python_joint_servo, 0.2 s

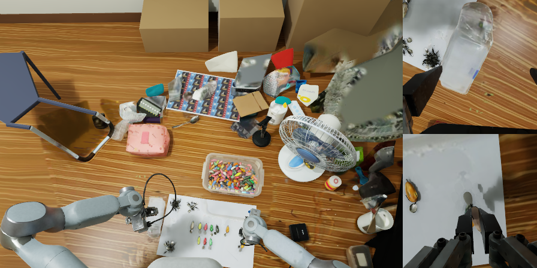R joints -47 41 -33 98 116 -23 62, 272 -224 53, 0 0 -100, -26 -96 0, 10. L joints -27 -34 103 -109 25 -7 50, 330 256 193, 0 0 -100, -34 94 0, 100. Camera 68 -41 1560, 46 3 -89, 1 -100 -2
right.servo_j([-0.813, 0.724, -0.567, 1.712, 2.031, -0.401, 1.080])
right.gripper.move(0.010)
left.servo_j([-0.465, -0.594, 1.790, -1.911, 0.431, -0.115, 0.875])
left.gripper.move(0.100)

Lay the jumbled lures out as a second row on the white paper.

right.servo_j([-0.811, 0.720, -0.565, 1.724, 2.034, -0.400, 1.087])
right.gripper.move(0.005)
left.gripper.move(0.101)
